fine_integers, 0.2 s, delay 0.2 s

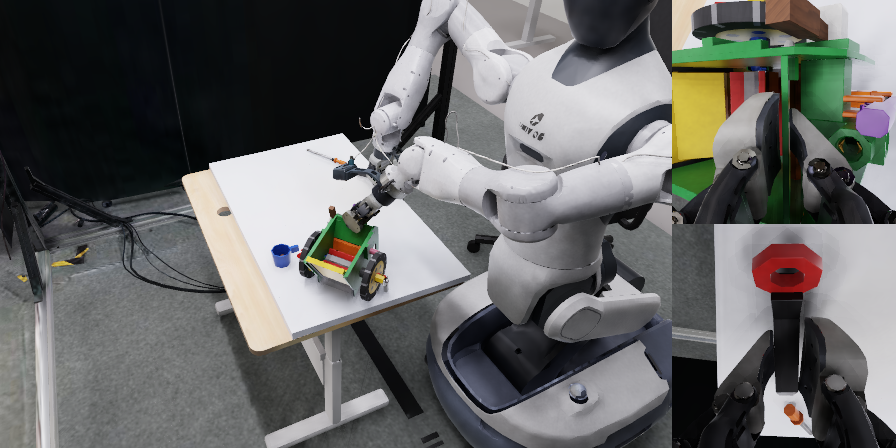R 189 -509 21, 3 -16 -99, 97 24 0, 15. L 428 -213 148, 56 -29 -77, -74 -59 -31, 4. Camera 880 695 971, -32 -71 -63, -91 41 0
18897,-50865,2081,18537,23729,-1580,1461,42831,-21257,14777,-25868,14090,-10586,376

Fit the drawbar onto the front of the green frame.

18975,-50216,4830,17927,24085,-1515,0,42846,-21245,14773,-25858,14107,-10599,0
